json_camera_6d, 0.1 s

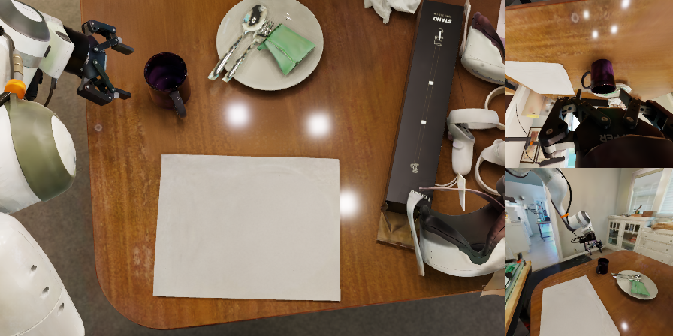R -229 -175 1385, 68 23 69, 0 -95 31, 87. Camera 1390, 0 -31 -95
{"arm": {"position": [-0.229, -0.175, 1.385], "rotation": [-0.730, 0.215, 0.649, 0.000, -0.949, 0.314], "gripper": 0.087}}

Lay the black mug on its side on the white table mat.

{"arm": {"position": [-0.224, -0.189, 1.398], "rotation": [-0.705, 0.225, 0.672, -0.011, -0.952, 0.307], "gripper": 0.087}}
